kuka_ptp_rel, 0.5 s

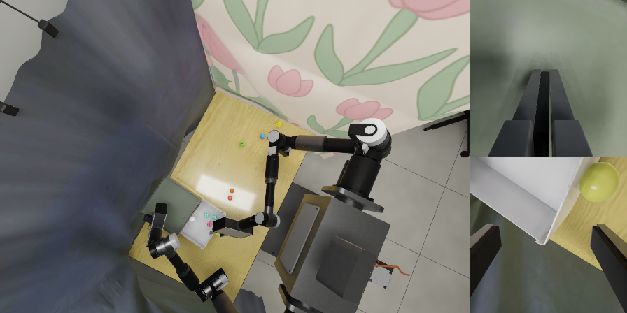R joints 140 -100 -3 101 15 -75 5, 333 179 178, 42 56 -71, -83 -7 -55, 50. L joints -123 -94 123 -102 -14 106 -52, 609 194 229, 37 -21 -91, 15 -95 28, 0. Camera 353 -54 1359, 5 -11 -99, -90 -43 0

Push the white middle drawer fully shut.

R: PTP_REL {A1 -3.62, A2 0.93, A3 -28.69, A4 -9.52, A5 -47.41, A6 0.13, A7 5.59}
R: GRIP(49.6)
L: GRIP(0.3)
